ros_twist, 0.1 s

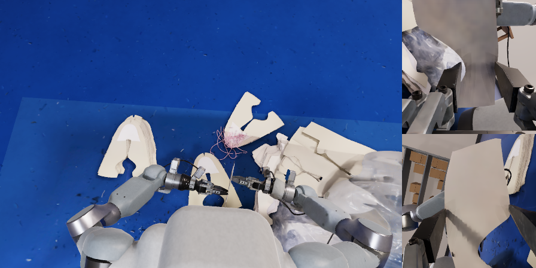R 308 -96 224, 18 98 0, 33 -6 -94, 70. L 252 -69 219, -15 -99 -1, -44 6 89, 35. Camera 61 27 1447, 33 2 -94, 7 -100 1

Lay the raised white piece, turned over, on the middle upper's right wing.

right_twist: {linear: {x: 0.000, y: 0.000, z: 0.000}, angular: {x: -0.01, y: -0.07, z: 0.00}}
right_gripper: {position: 0.084}
left_twist: {linear: {x: 0.005, y: -0.013, z: 0.005}, angular: {x: -0.02, y: 0.02, z: 0.00}}
left_gripper: {position: 0.033}
